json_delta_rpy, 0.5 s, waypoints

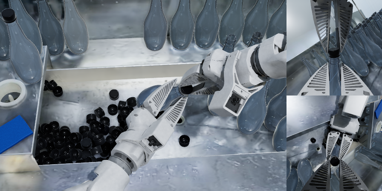R 580 -123 240, 42 42 -80, 24 80 55, 27. L 611 -102 187, 81 -58 -5, -49 -63 -60, 35. Camera 20 17 981, 59 -3 -81, -6 -100 0

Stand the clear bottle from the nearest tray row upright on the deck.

{"right": {"position": {"x": -0.5, "y": -2.9, "z": -4.2}, "rotation": {"roll": 11.2, "pitch": 19.9, "yaw": -30.4}, "grip": 0.17}, "left": {"position": {"x": -1.7, "y": -3.6, "z": 4.0}, "rotation": {"roll": -0.7, "pitch": -0.2, "yaw": -0.7}, "grip": 0.00}}
